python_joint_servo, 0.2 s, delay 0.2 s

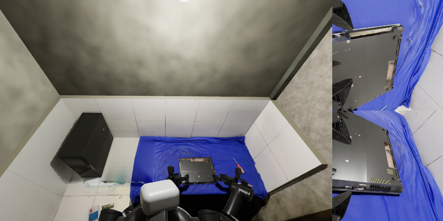R joints -10 -25 -36 -71 11 45 82, 422 -478 71, 61 55 -58, 24 -82 -53, 92. L joints -10 0 -43 -90 51 29 28, 425 -195 68, 59 -56 -58, -26 -81 53, 92. Camera -45 -29 1367, 70 0 -72, 1 -100 1
right.servo_j([-0.170, -0.439, -0.632, -1.244, 0.195, 0.786, 1.433])
right.gripper.move(0.092)
left.servo_j([-0.172, -0.002, -0.744, -1.568, 0.898, 0.508, 0.487])
left.gripper.move(0.092)

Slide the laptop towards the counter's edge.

left.servo_j([-0.193, 0.009, -0.770, -1.557, 0.926, 0.486, 0.501])
